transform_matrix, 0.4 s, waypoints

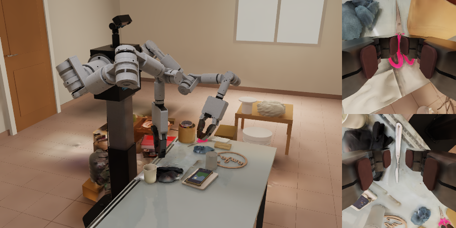R 342 -204 80, -1 0 -100, -61 79 1, 41. L 468 197 21, -27 -44 -86, -84 54 -1, 20. Camera 939 -1681 895, -32 88 -34, 94 34 0
right matrix: -0.791 -0.611 -0.010 0.342 -0.611 0.791 0.001 -0.204 0.008 0.007 -1.000 0.080; gripper: 0.041
left matrix: -0.470 -0.840 -0.273 0.468 -0.716 0.543 -0.439 0.197 0.517 -0.011 -0.856 0.021; gripper: 0.020

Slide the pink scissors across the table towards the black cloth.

right matrix: -0.791 -0.612 -0.011 0.342 -0.612 0.791 0.001 -0.204 0.008 0.007 -1.000 0.080
left matrix: -0.532 -0.792 -0.301 0.469 -0.679 0.611 -0.408 0.181 0.506 -0.013 -0.862 0.022
